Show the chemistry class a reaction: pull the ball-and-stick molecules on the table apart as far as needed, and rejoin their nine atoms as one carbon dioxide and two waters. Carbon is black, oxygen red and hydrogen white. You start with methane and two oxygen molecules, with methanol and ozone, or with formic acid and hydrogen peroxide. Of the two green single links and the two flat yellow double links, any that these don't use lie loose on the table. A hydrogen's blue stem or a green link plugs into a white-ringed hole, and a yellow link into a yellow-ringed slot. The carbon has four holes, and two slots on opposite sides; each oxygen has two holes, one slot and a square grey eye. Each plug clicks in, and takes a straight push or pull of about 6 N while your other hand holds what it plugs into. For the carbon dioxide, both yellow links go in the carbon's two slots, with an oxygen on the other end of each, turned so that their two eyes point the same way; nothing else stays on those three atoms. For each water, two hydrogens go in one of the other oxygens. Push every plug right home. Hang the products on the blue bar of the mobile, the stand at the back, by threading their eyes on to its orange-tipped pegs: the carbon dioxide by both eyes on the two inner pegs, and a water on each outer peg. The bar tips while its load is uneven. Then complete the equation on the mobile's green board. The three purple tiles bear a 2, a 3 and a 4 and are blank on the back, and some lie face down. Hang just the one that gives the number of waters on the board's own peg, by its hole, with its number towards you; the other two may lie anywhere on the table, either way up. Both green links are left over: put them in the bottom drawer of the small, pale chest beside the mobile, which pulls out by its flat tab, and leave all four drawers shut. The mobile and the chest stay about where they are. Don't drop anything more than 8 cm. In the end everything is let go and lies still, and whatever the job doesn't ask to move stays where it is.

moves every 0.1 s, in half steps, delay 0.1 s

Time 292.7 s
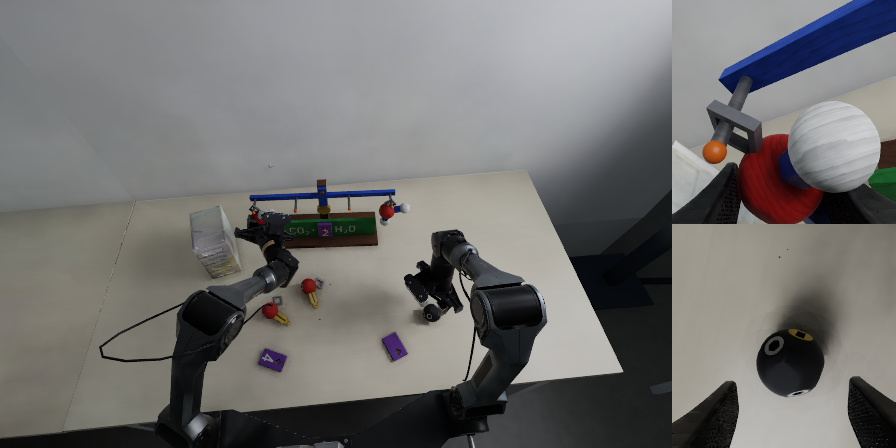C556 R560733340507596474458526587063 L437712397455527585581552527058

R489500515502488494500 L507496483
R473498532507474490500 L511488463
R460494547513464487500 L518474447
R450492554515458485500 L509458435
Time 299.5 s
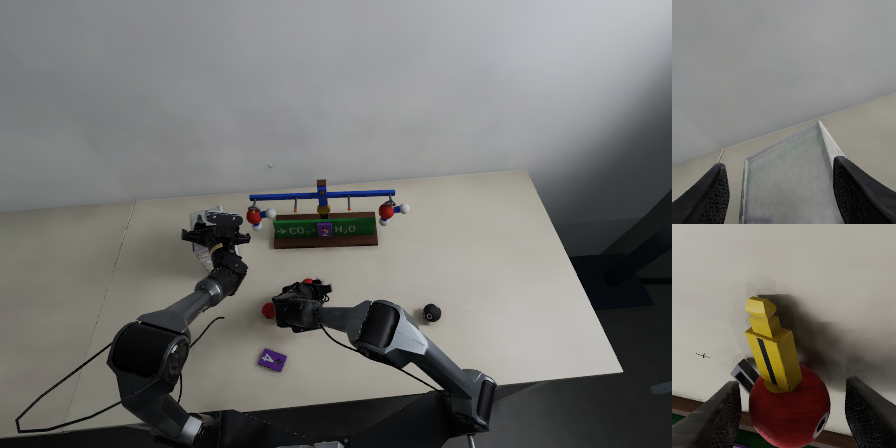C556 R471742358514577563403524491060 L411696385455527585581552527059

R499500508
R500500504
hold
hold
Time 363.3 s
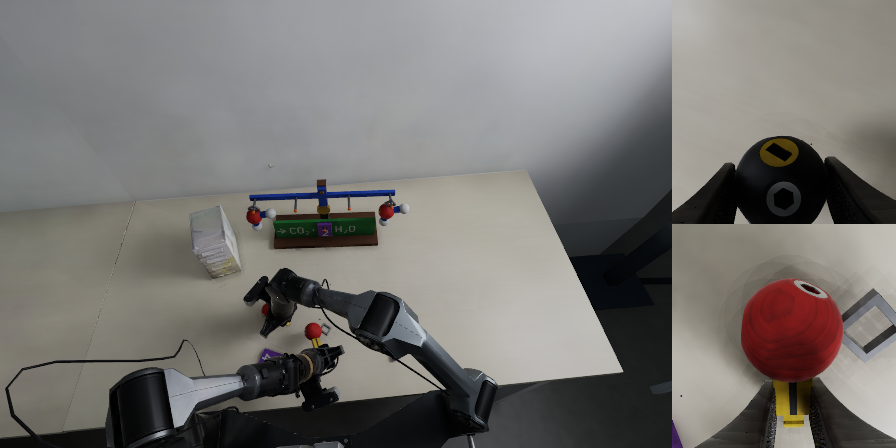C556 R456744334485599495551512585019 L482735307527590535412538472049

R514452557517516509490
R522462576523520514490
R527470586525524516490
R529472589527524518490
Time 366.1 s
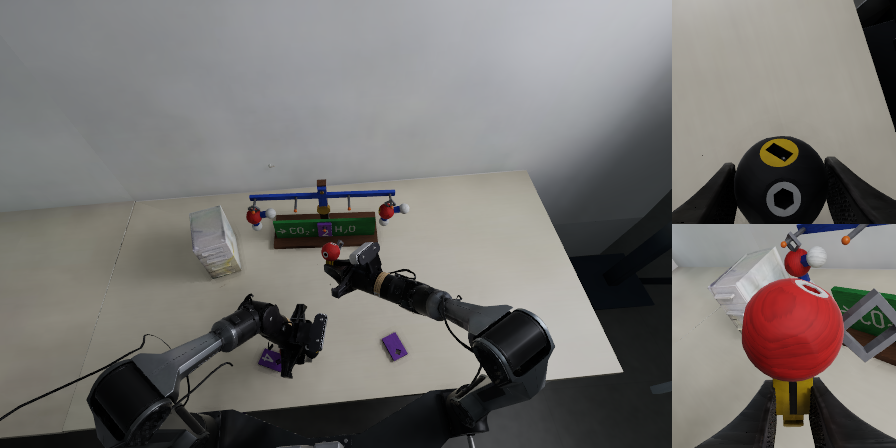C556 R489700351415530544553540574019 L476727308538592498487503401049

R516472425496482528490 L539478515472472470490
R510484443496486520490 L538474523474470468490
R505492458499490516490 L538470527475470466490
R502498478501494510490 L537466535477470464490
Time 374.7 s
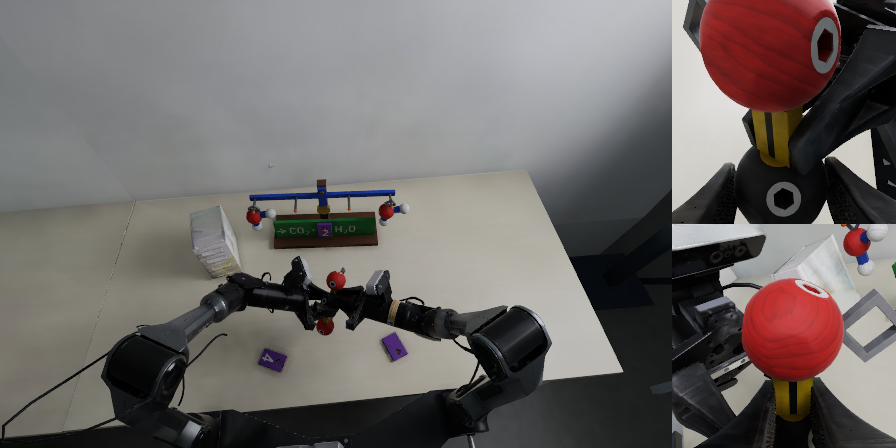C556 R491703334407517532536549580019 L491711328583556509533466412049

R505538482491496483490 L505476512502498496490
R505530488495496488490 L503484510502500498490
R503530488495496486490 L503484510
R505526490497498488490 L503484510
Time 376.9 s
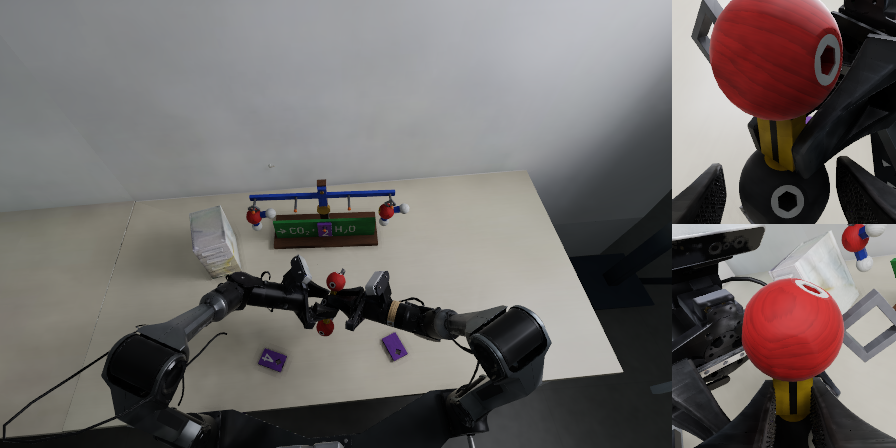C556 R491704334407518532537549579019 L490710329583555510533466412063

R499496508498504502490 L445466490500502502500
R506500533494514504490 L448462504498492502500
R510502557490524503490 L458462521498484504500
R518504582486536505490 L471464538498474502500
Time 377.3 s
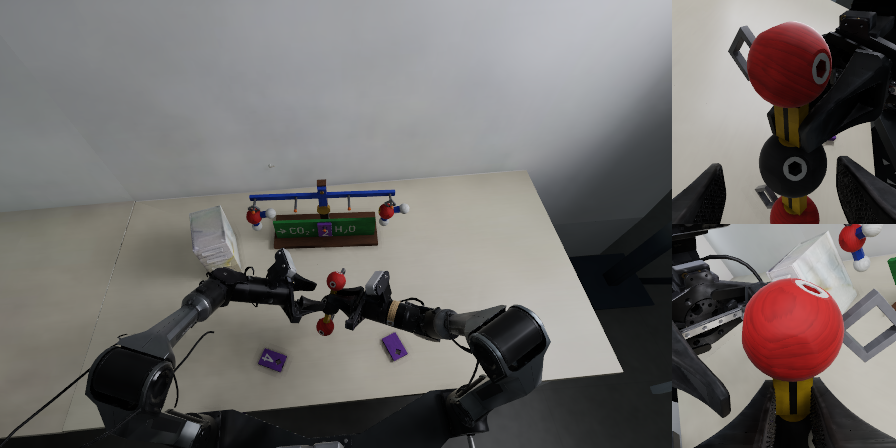C556 R491705335408518534539550577019 L483704332583554514537467413063

R521504596483542509490 L478462550500468500500
R516502575487532507490 L485474541502474502500
R518500574485534509490 L483470543500470500500
R522498578483538511490 L480464549498466496500
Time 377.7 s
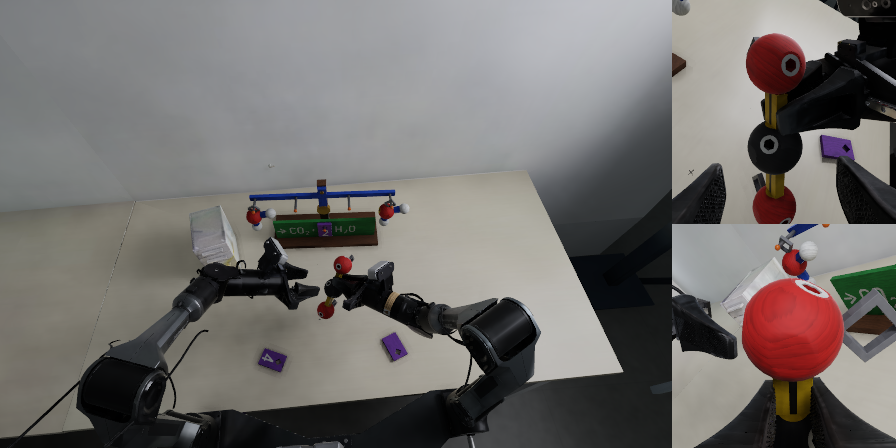C556 R494707347415519549551557565019 L480698339580554526549466420063

R526494582481542517490 L476460548494458494500
R528490582481544519490 L475462544493456491500
R525482570480542523490 L475468532489454489471
R521478562480542527490 L476476522487454489471
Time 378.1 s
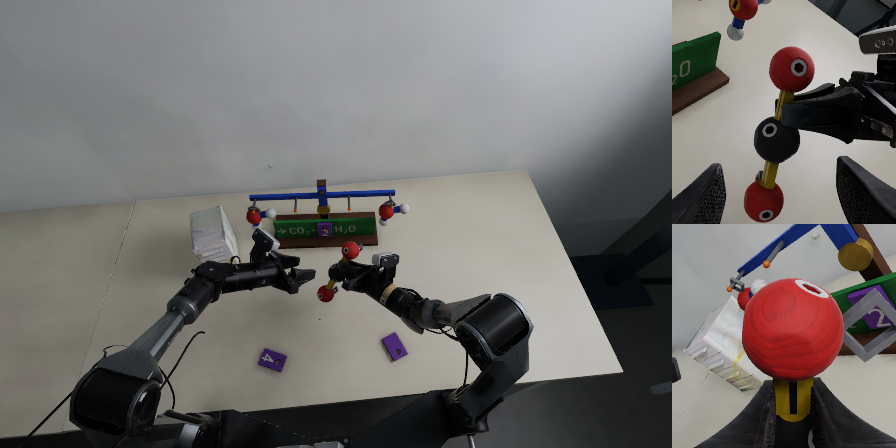C556 R497707358426520565559566547019 L477692346574552542564462433057

R516476551478540528490 L477488510483456487484
R513474545478538530490 L478498498481458487500
R509480539477536532490 L481504492479460486500
R507480535477534534490 L481506490479460486500
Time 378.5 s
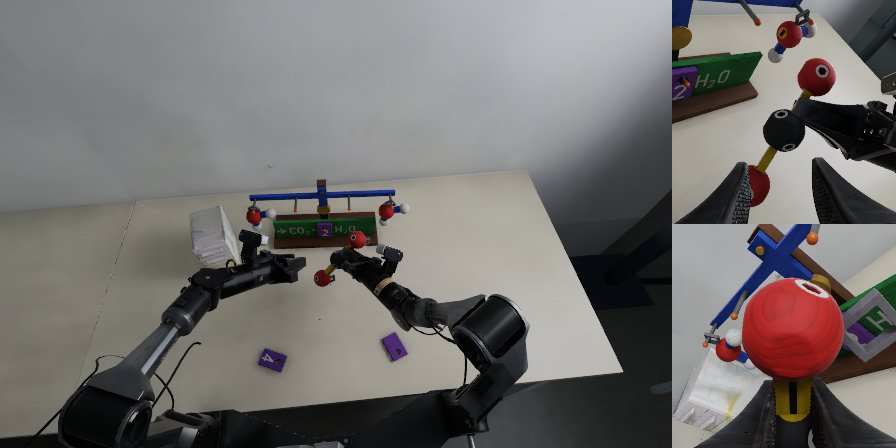C556 R500705365440519577558578526019 L473689349566550555575452454035

R506488531477532536490 L483508491479460484500
R504498530475532536490 L483510493481462485500
R502510528473532534490 L482510497483462485500
R500516526473532534490 L484510499483464485500
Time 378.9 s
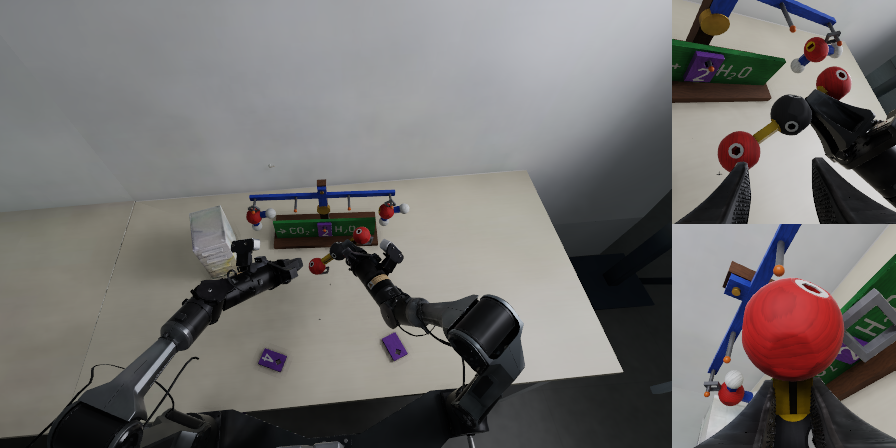C556 R500704370452520585546589506019 L472690348558551563577440477035

R496526524471530534490 L486510503483464483500
R492532523471530534490 L485512507483464483500
R487536519471530534490 L485516509485462483500
R481540515473530536490 L485520513485462483500
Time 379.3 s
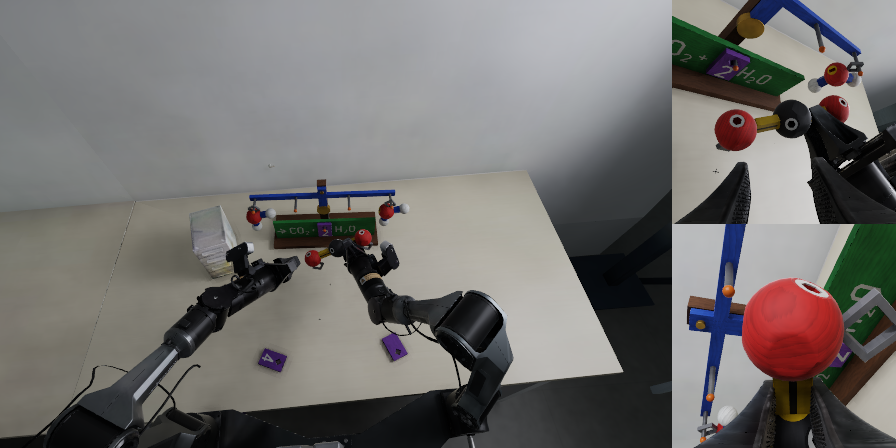C556 R500709373464526589531594485019 L470691349550552569573431499035

R471542508473528536490 L485528515483462483500
R466542501473528538490 L483538519481462485500
R454538492473526538490 L483552519479460486500
R445538486473526540490 L481560517479458486500
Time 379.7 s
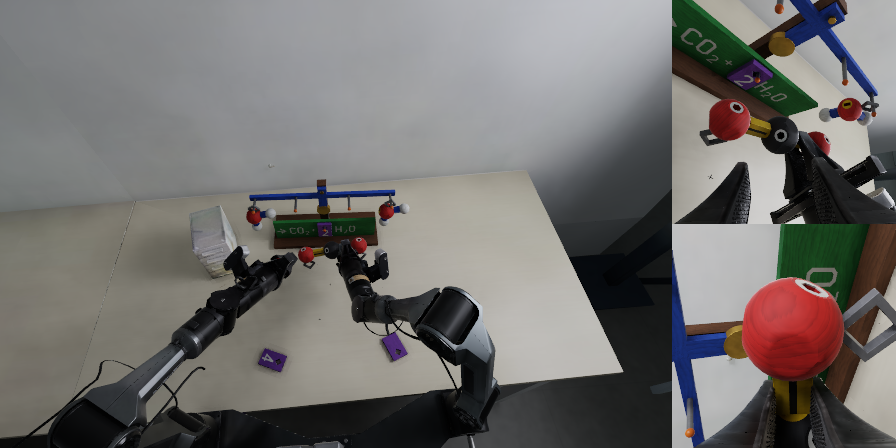C556 R496717374474533591510594469019 L468693352540553574563425520035

R436534473475524542490 L479568514481458487500
R430530467475522542490 L479570514483460489500
R446518474481514533490 L485552509490472495500
R452512474484510527490 L486544505494480500500
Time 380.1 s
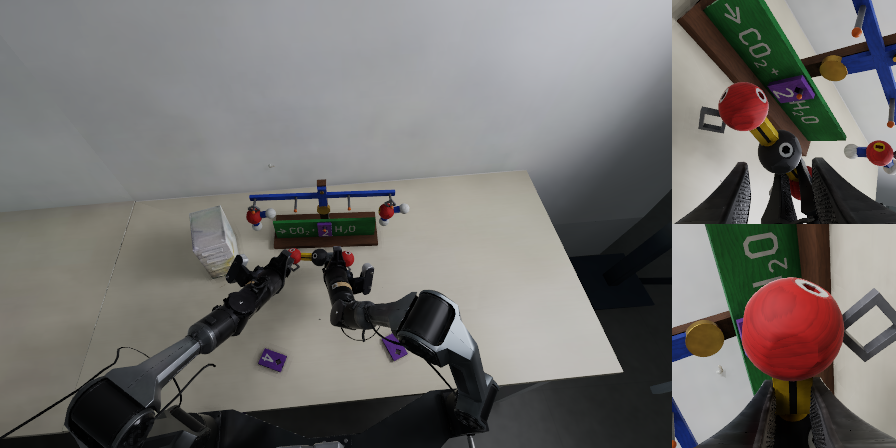C556 R486723370479540589488589457019 L465703355528560575548424543035

R454508474486508525490 L488540503496482500500
R456506475488508523490 L486540503496482500500
R458506475488506521490 L488536501496486502500
R463504479490506519490 L490528501498490504500
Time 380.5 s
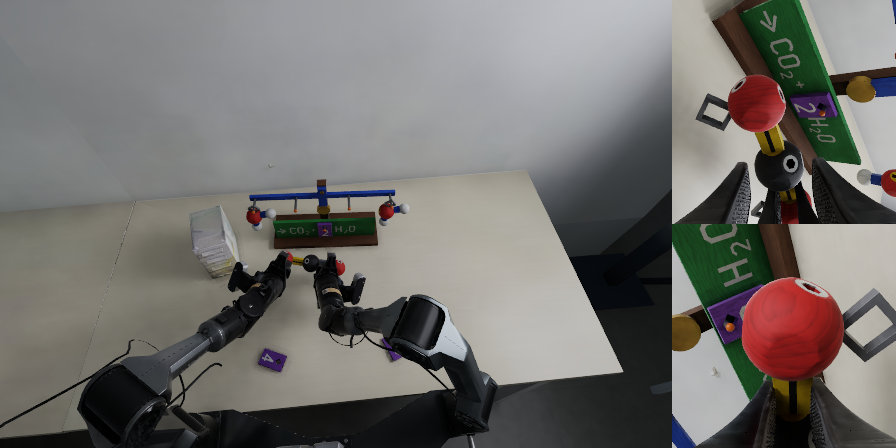C556 R481725366479543588476585453019 L463709356521562575539424552035

R473500488493504513490 L494518500500496506500
R477498490493502513490 L494516500500496504500
R477496490495502512490 L494516500500496504500
R475496490495502512490 L494518498500494504500
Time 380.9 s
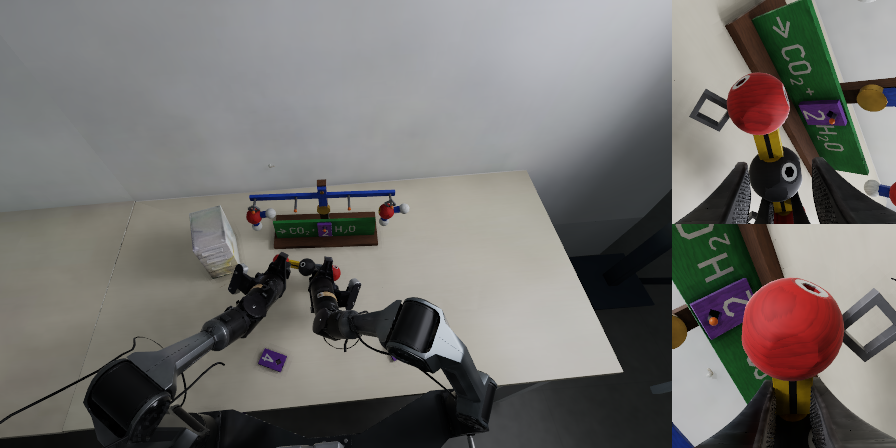C556 R478726364480545587471582451019 L462711357518563575537425554035

R473498488493502513490 L494518498500494504500
R475496488493502513490 L494518498500494504500
R477496490495500512490 L494516500
R479496492495500510490 L496512498
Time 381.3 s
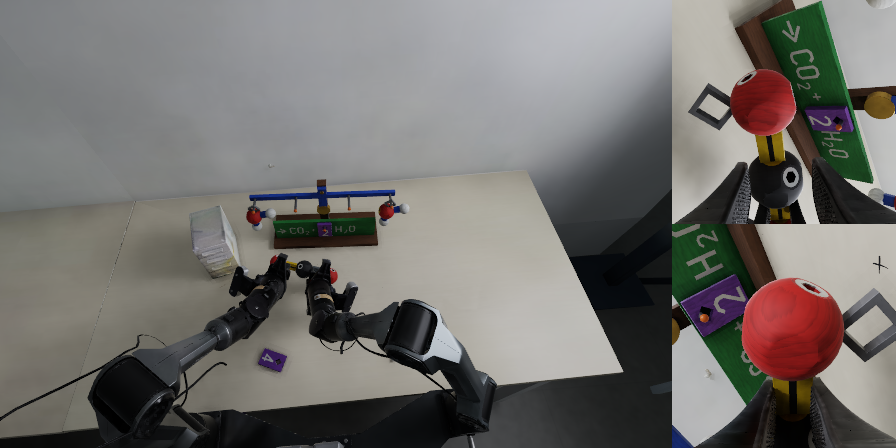C556 R476727362480546586467580450019 L461713357516564575535425556035

R482496497497500508490 L496510498
R484494497497498508490 L498508498
R486494499497498508490 L498506498
R486492499497498508490 L498506498502502506500
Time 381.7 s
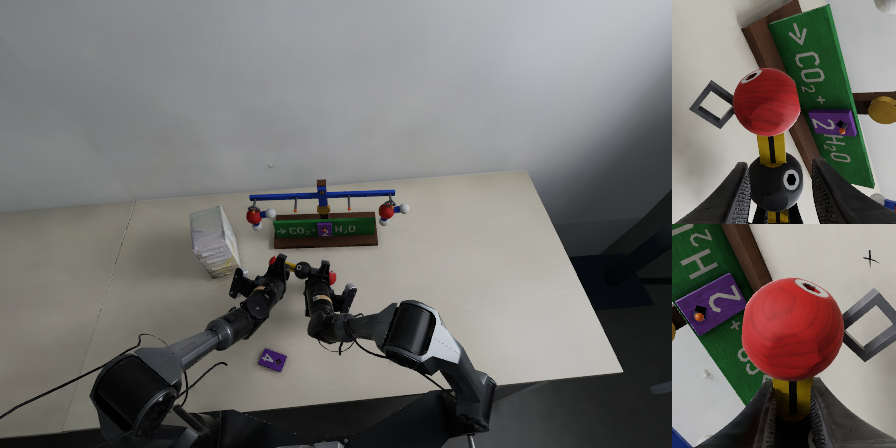C556 R475727361480546586466579449019 L461714357515564575533425558035

R486492499498498506490 L498504498502502506500
R488492499 L498504500502502506500
R492492499
R496496500
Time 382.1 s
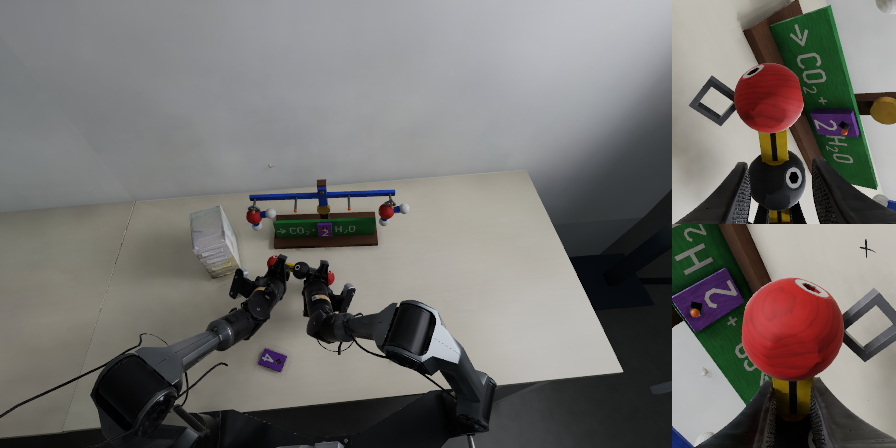C556 R474727361478547586465578448019 L461715357514564575534425557035

R498496500
R500496500
hold
hold
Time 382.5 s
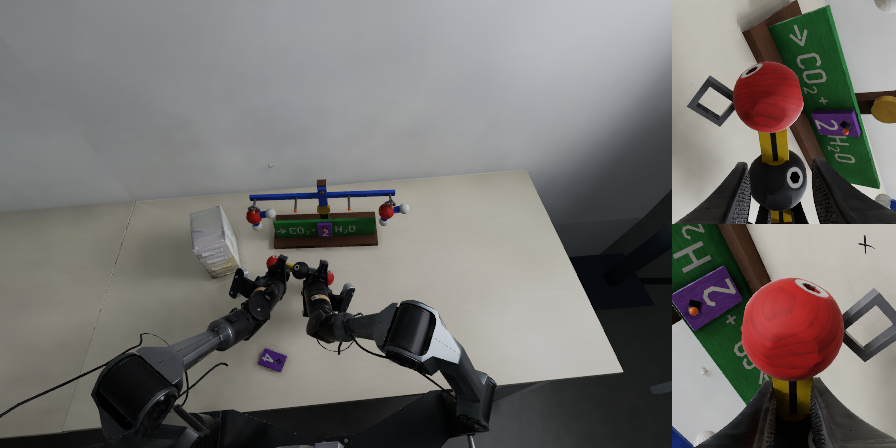C556 R474727361478547586465578448019 L461715357514564575535426557035

hold
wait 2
L503512512502500498500
L504522522504498498500
L504524526504496494500
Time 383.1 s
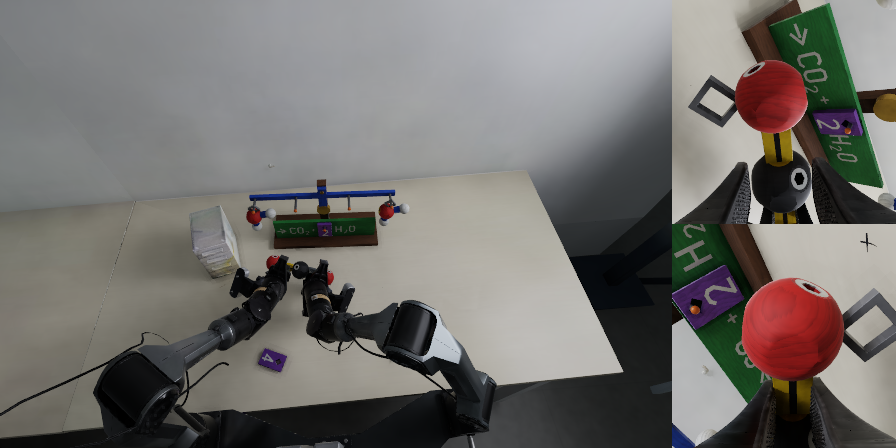C556 R474726361478547586465578448019 L461717358514564576537426556035

L502514522504496494500
L500506522504496494500
L498504522504496496500
L500504524506496496500
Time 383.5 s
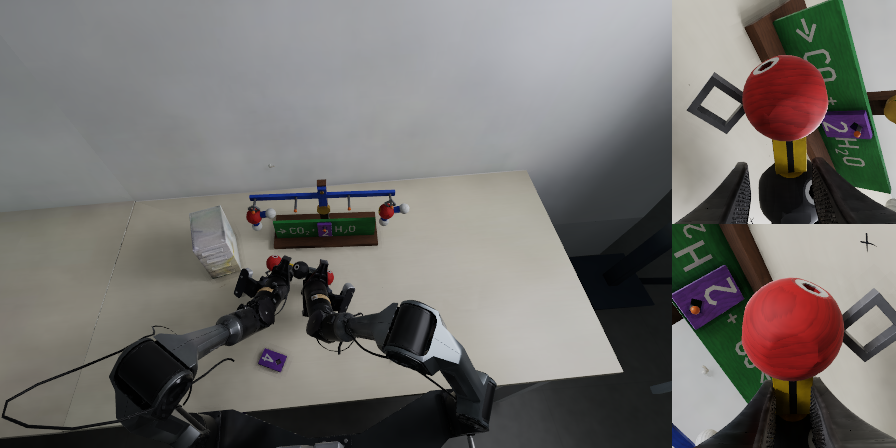C556 R474726361478547586465578448019 L462720360514563576536425556035

L502502524506496494500
L500498520504496494500
L500496522504496494500
L500496522
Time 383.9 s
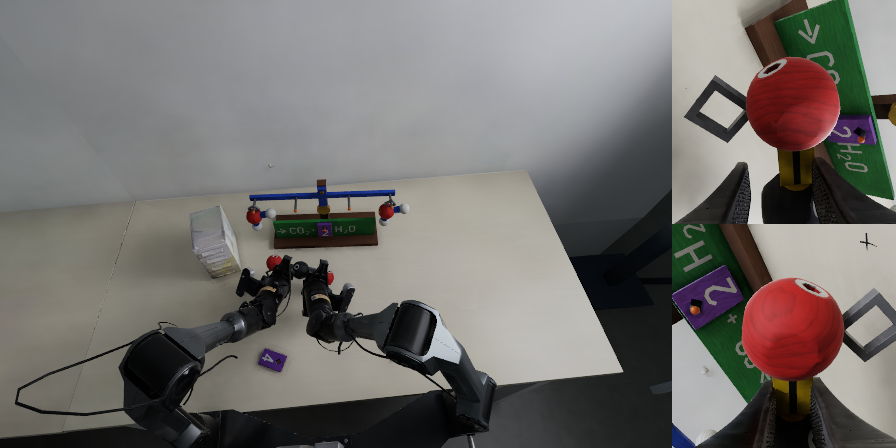C556 R474726361478547586465578448019 L462723362514562577535424555035

L500494520
L499494516
R496500498 L497494514
R496500498 L495492512
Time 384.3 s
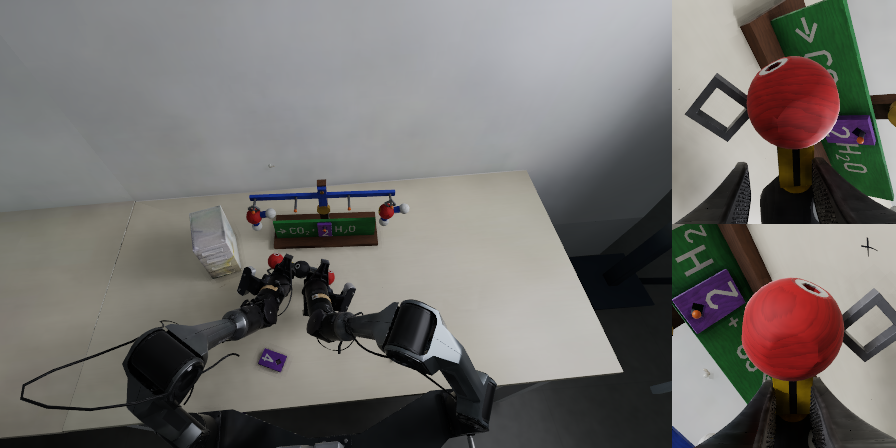C556 R474727362479547586464578448019 L463723363514562577535424554035

R496500498 L495492512
R496500498 L495494512
R496500498 L495494512
R496500498 L495494510
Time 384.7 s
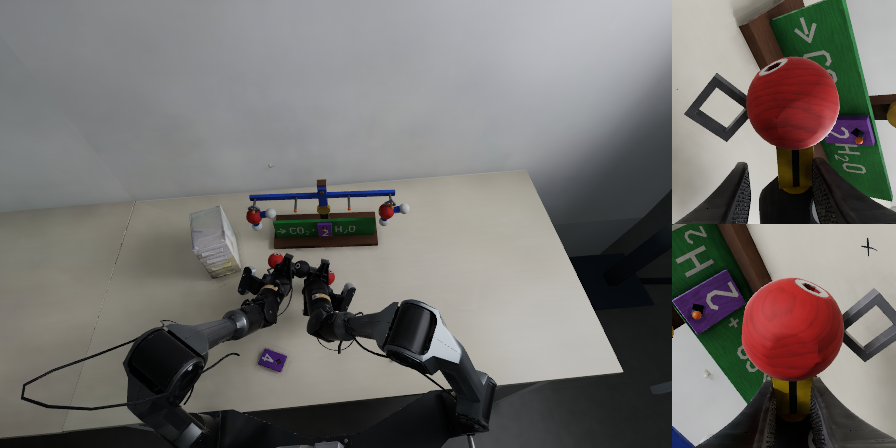C556 R474727362479547586464578448019 L463723363514562577535424554035

R496500498 L495494508
R494500496 L493494508502498500465
R496500498 L496496504500498500465
L502500498500500500480
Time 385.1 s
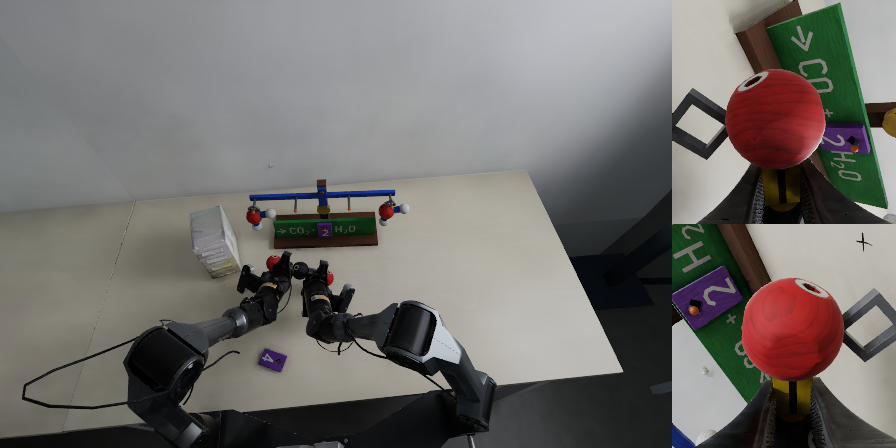C556 R473726361478547585464578448019 L462722365513561578533423554019

R504500504 L502500496500500500482
R502500504 L502500496500500500482
L502500496500502500482
hold
hold
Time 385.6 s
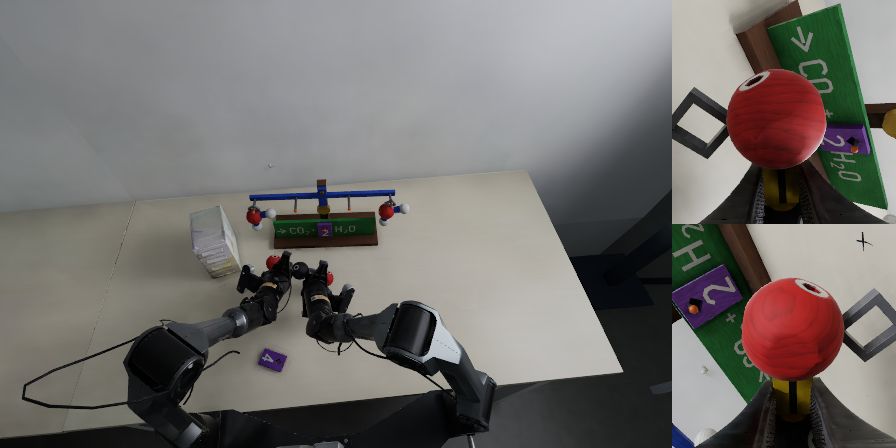C556 R473726361478547585465578448019 L462722365513561578533423554019

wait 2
R500500500500500500515 L500500500
R500500500500500500515
R501494492500500500512
R505492482
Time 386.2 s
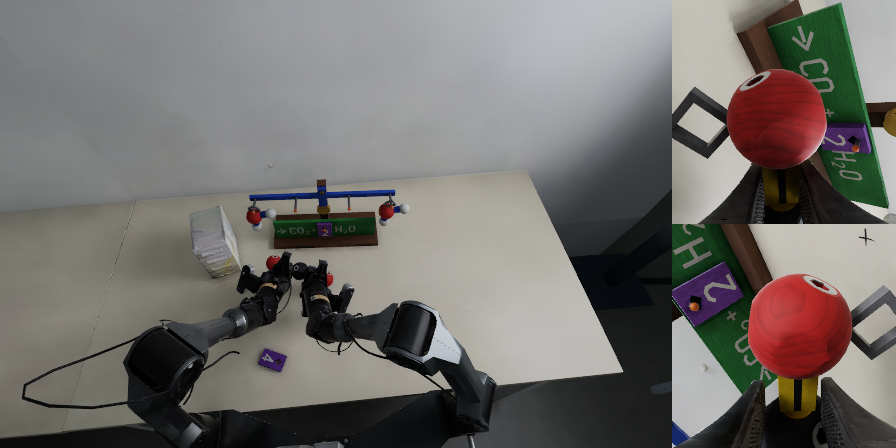C556 R473726361477546586465578448033 L462722365514561578534423554019

R513484461
R521478441
R536482427 L506498500
R550490424496504498500 L510498501500504500490
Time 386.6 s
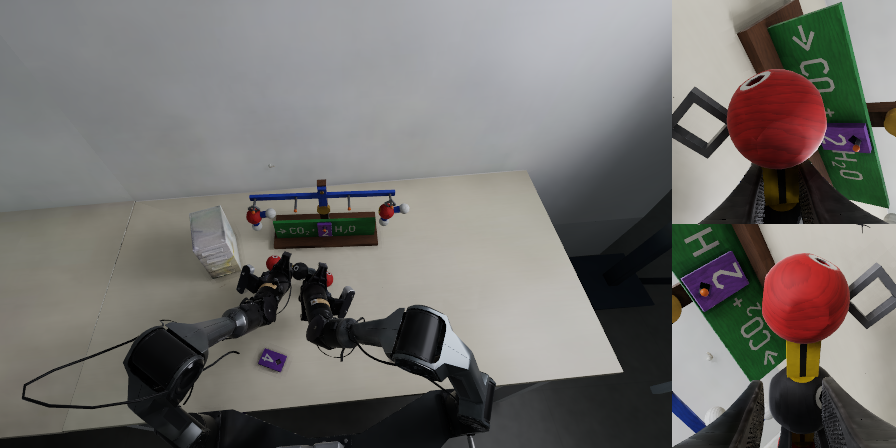C556 R473720354475545586464578448033 L462722365514561578534423554019

R544502445494504496500 L510498503
R552506448494506498500 L526496502500512504490
R561510442494506498500 L544492501500522506490
R560512450496506498500 L546492502499524508490
